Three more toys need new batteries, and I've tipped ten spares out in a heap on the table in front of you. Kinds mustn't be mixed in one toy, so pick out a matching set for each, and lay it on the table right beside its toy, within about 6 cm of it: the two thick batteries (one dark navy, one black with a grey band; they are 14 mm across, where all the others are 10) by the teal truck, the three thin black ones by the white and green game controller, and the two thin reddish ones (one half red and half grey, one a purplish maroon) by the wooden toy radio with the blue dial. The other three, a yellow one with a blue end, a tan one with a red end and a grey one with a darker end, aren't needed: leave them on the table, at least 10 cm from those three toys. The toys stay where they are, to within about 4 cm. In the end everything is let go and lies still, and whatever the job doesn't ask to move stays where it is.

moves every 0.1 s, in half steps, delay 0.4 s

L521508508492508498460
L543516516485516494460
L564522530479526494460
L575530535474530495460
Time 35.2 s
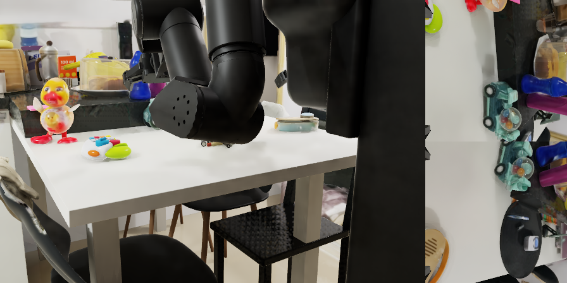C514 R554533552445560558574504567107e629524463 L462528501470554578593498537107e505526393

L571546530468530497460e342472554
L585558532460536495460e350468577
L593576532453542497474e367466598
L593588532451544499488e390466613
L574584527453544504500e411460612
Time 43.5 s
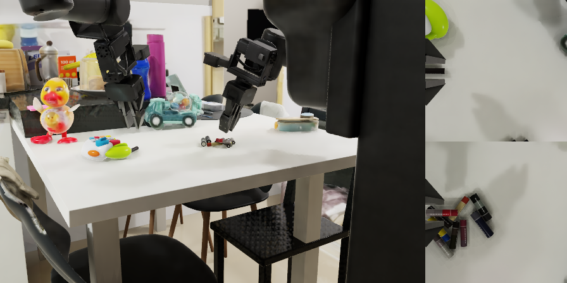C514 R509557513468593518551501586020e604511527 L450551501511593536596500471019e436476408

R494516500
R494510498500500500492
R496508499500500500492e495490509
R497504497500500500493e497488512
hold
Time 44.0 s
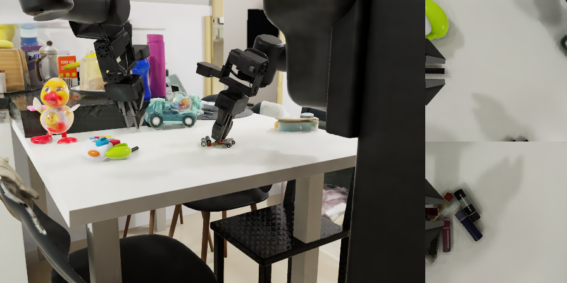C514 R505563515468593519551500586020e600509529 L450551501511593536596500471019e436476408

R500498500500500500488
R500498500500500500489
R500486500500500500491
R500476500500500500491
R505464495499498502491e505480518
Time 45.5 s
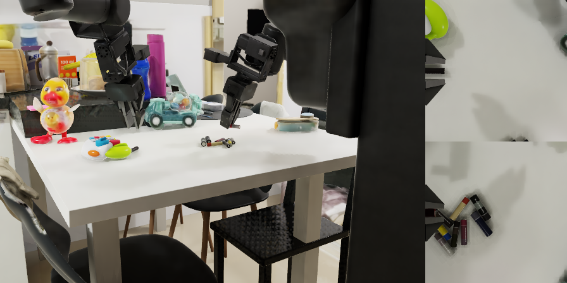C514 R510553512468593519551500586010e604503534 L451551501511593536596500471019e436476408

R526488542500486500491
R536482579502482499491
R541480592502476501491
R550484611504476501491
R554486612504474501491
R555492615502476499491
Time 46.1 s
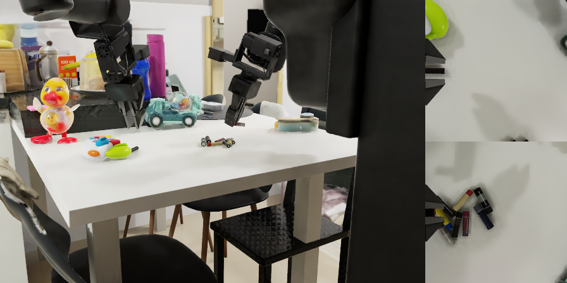C514 R514552516466593514543501590010e608498537 L451551501511593536596500471019e436476408

R554498614502476499491
R553514610504476499491
R555526602502476499491
R548544575501474498491
R538558558502474499491
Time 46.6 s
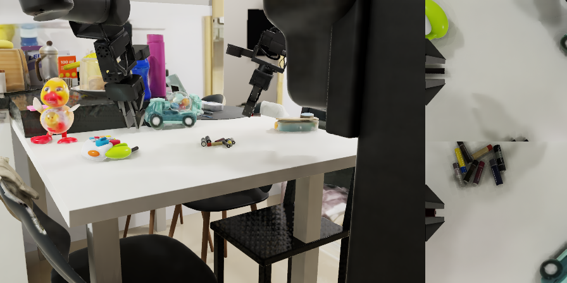C514 R527551542464593505518502598010e621485543 L451551501511593536596500471019e436476408

R523556529501482496491 L525498507500494500500
R513548512499490496491 L548494515500490500500
R501532502 L576492525501486498500
R502522501 L588492533500482500500
R500514500 L600500536501482498500
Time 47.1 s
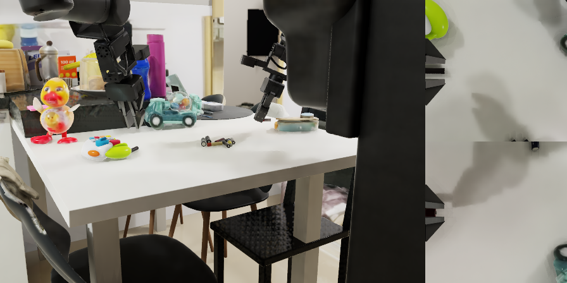C514 R537560562463593498495500600010e629478544 L451551501510593536596500472019e436477409

R500510500 L606504536501480498500
R499504502502500501514 L609516534499480498500
R499502502502500501510 L611526533499482498500
R502488501500500500508 L593530524499482498500
R506474502 L579532515497482497500
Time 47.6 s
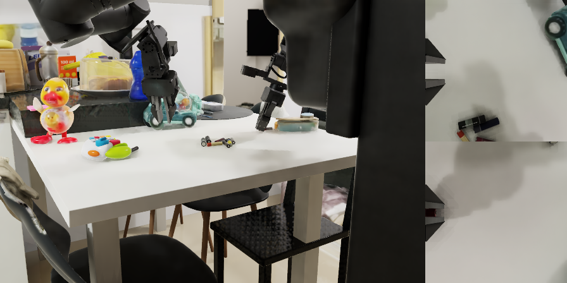C514 R538567563464593496491500600010e628479544 L472549509504592538599501488019e440488420

R503450503 L553528511496484499500
R499434504 L540522507499488498500
R504434507e517484498 L516514502498492499500
R512442508e522486494 L505508495
R510470503 L499504498
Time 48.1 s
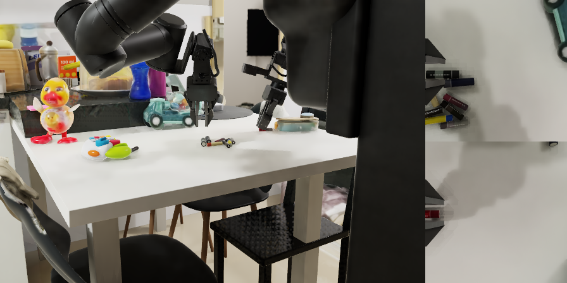C514 R539564562465594496492501600019e629478544 L495554517497592538600500506019e449501432

R499490502 L501504498
L501504498
L501504498
hold
hold
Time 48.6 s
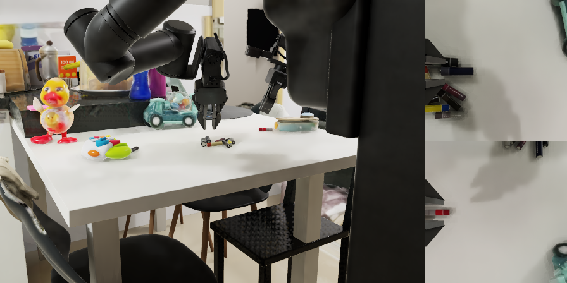C514 R541552563464593497492500600019e633474543 L498555518496593537599500510019e452504434

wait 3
L496510528508500500500
L493520554516498502500
L495526548514496502500
L497530534511498499500
L499530518
L499526512
L502520509
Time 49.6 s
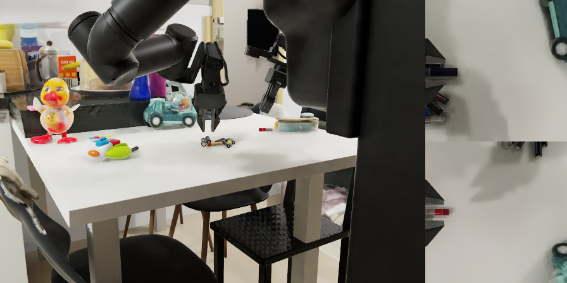C514 R541552563464593497492500600019e633474544 L497559525495590544599501511019e454505435

L500516508
L501510504
L499506502
L499502502500500500494
L500500500500500500494
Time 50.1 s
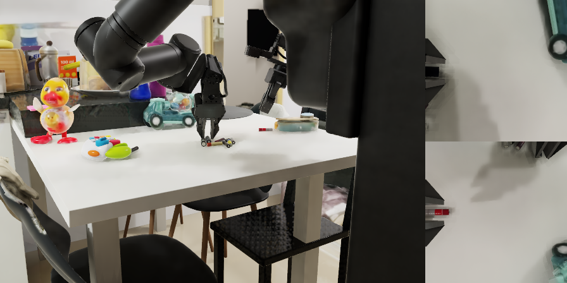C514 R541552563464593497492500600019e633474544 L497565529495588547599500512019e456507436

L502498501500500500483
L500496500500500500486
L502486501500500500488
L499476502500500500488
L499464496502500501488
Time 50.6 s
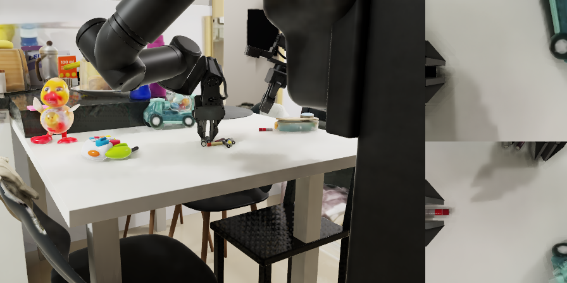C514 R541552563464593497492500600019e633474544 L496566530495588547599500512014e456507436

L500456485
L500456469
L500458461
L499476475
L498490493
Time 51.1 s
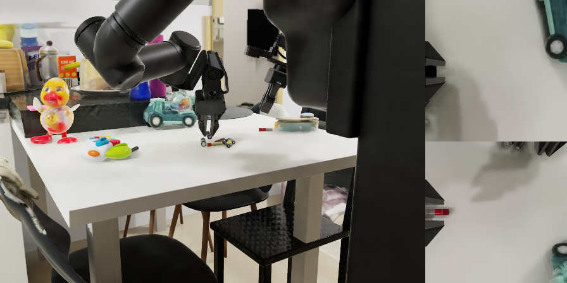C514 R541552563464593497492500600019e633474544 L497561529494588546599500512013e455507436

L498496499
L496498501
L498498501
L496498501
hold
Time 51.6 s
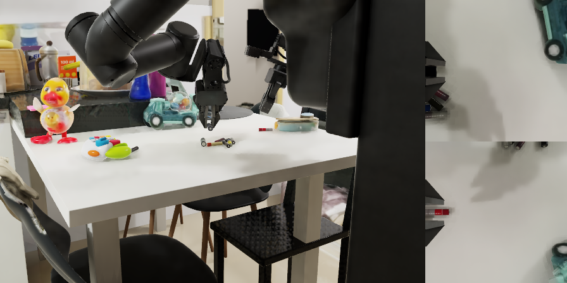C514 R541552563464593497492500600019e633474544 L498555523494588547599500512013e453505432

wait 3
L487492523500498500490
L477484546500494500490
L463476575502488501490
L453478589500486500490
L445482601500484500490
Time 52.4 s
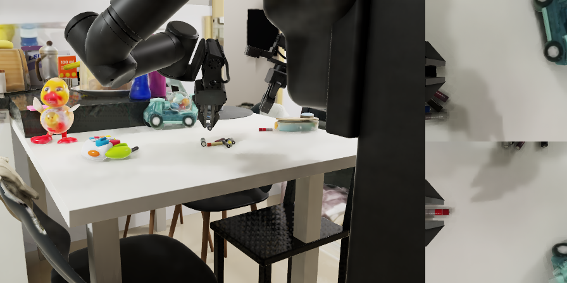C514 R541552563464593497492500600019e633474544 L497555523494588547599500512013e453505434

L443488609502484501490
L443504609502484501490
L442516604499484502490
L455538579498484501490
L469552560499484502490
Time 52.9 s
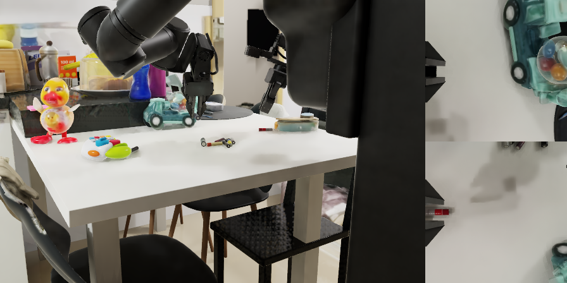C514 R541552563464593497492500600019e633474544 L486551544489588546597499524013e456501447

L485556531500490500490
L497546512498494499490
L499534502
L504526499
L504516499
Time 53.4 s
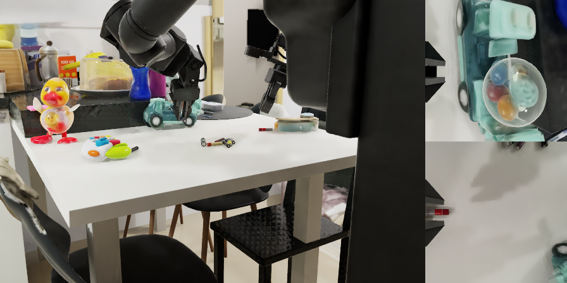C514 R541552563464593497492500600019e633474544 L474559565483588545593499537013e463497463

L504510499
L504504499500500500514
L502504499500500500510
L502502499500500500508
hold
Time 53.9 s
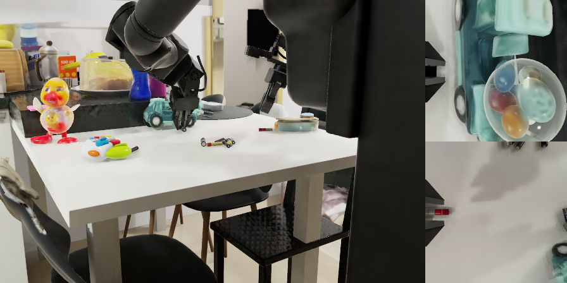C514 R541552563464593497492500600019e633474544 L474565566482588544592500539013e466498464

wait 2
L503488497
L504474495
L508452486
L510438478
L530442450
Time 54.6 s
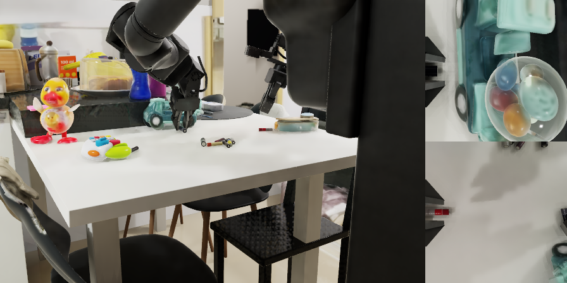C514 R541552563464593497492500600019e633474544 L474565566482588544592500539022e466499464

L546450423502504501500
L558472408504506499494
L559484406506506500494
L561500401504506499495
L563504401504506499500
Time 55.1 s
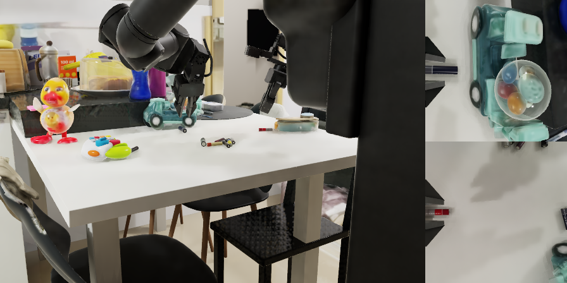C514 R541552563464593497492500600019e633474544 L479553557481588543592501539022e462500457

L561510401504506499500
L563514399504508499500
L562520397502506501500
L561524399502506501500
L555524414502508499500
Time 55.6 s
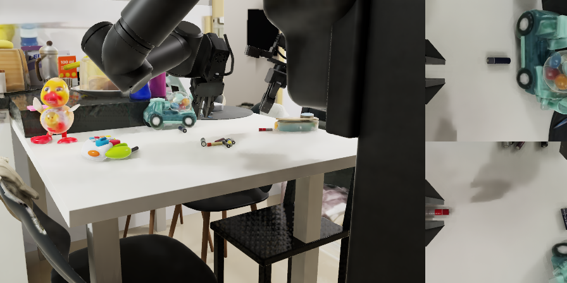C514 R541552563464593497492500600019e633474544 L493550533482586548594500535017e459509438

L547522426502508499500
L531516448
L525512461501504498500
L511504482
L504502493
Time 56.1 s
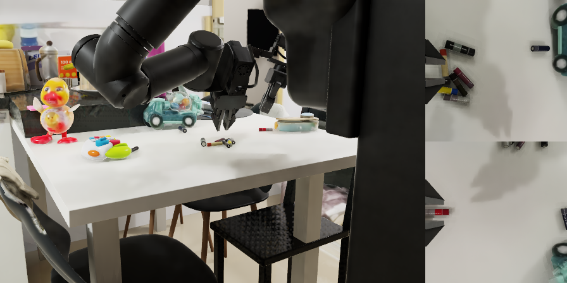C514 R541552563464593497492500600019e633474544 L507555510484583553595499530017e460514420

hold
Le506504493
L499502504492502498500
L501502511485502494500
L495502519477502494500
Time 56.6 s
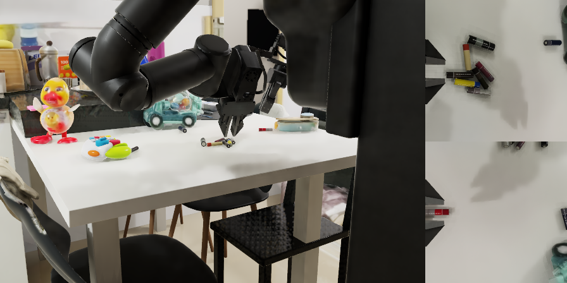C514 R541552563464593497492500600019e633474544 L511557503486583554596498528017e461514414

L495504519471504492500e487488569
L492504521471504492500e482478574
L493506519471504494500
L496510515469504493500
L496510515469506493500e477454577
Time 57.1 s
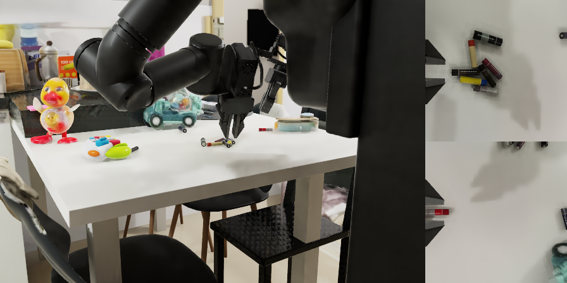C514 R541552563464593497492500600019e633474544 L512558504492591540597497526017e461514421

L492512512474504495500
L495512511480504497500
L498510506490502499500e489474532
L498506506e483470522
L496514501
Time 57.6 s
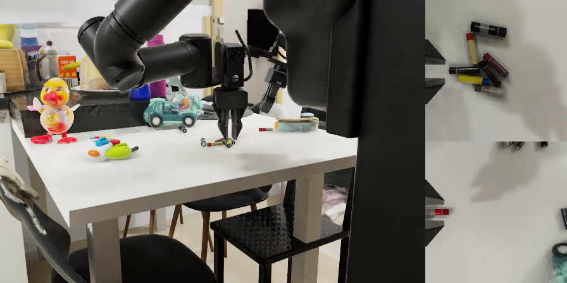C514 R541552563464593497492500600019e633474544 L512561506501599514597496523017e456507438

L499524502
L499524502
L502520499e489478516
L502512499e485470519
L494506500
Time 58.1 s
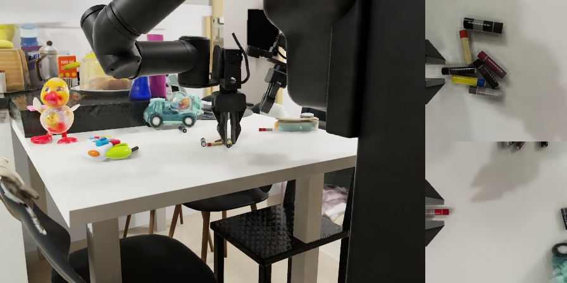C514 R541552563464593497492500600019e633474544 L511564507502600506597497523017e454501445

L500502500500502500493
L500500500500500500493
L500498500500500500486e488476513
L500498500500500500490e488472515
L494488500499502502491
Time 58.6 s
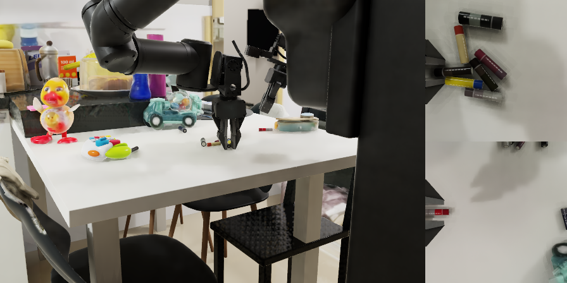C514 R541552563464593497492500600019e633474544 L512568507502600506597497523015e452498447

L500478500500500500491
L504464493504500487491
L506454485507500475491e460460470
L503452474507500473491e456458457
L508452463507502475491
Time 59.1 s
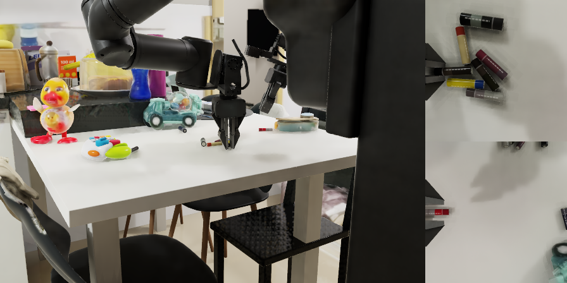C514 R541552563464593497492500600019e633474544 L512566507502600506597497522010e450495447

L507470475502500484491
L504490493
L504498499
hold
hold
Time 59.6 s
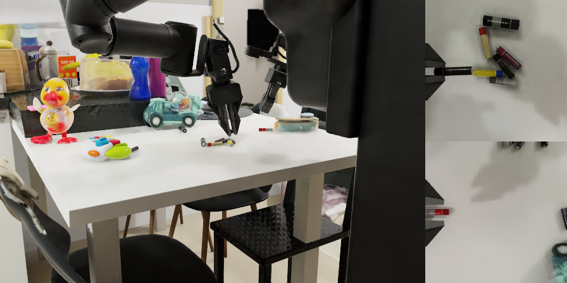C514 R541552563464593497492500600019e633474544 L513556501521597510595477520010e443489439

L504498501
hold
hold
hold
hold
L476494489501500504491
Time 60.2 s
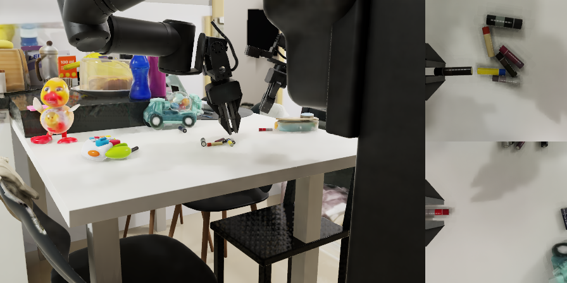C514 R541552563464593497492500600019e633474544 L514555501523597510595476521010e443488438

L452488478500502506491
L422484468499502510491
L406480464501500511491
L393484460501500511491
L388488457501500513491
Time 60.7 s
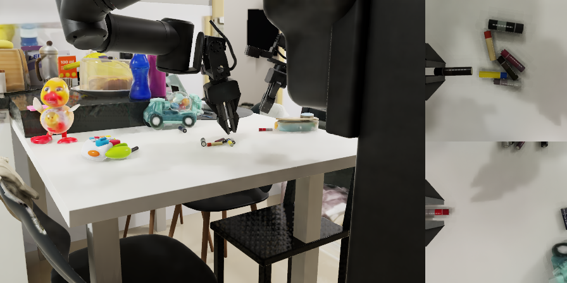C514 R541552563464593497492500600019e633474544 L511555499521597510595477520010e441486435

L385494458503498513491
L388498457503500513491
L388512455501500513491e502480434
L388524457501498513491e504486441
L411542463499498512491
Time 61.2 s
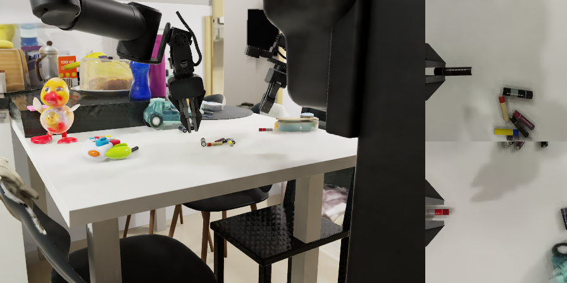C514 R541552563464593497492500600019e633474544 L486552488512599510597486519010e436476419

L431554471499498512491
R487496478500508500531 L464552482498500508491
R472494457500516500531 L483546487
R451490428499520502520 L497534495
R444492418499526502505 L501524496
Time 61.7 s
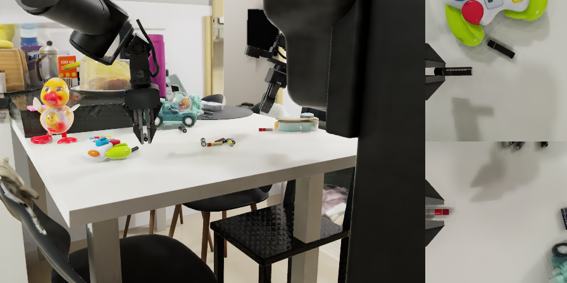C514 R541552563464593497492500600019e632475543 L460558478501599511598497519009e435471405

R435496405497528503500 L502514499
R434502401497530503500 L502510501
R432512394498532501500 L500506500499500502514
R431522390498532501500 L500504500499500502511
R446532402496530499500 L502488499500500500508
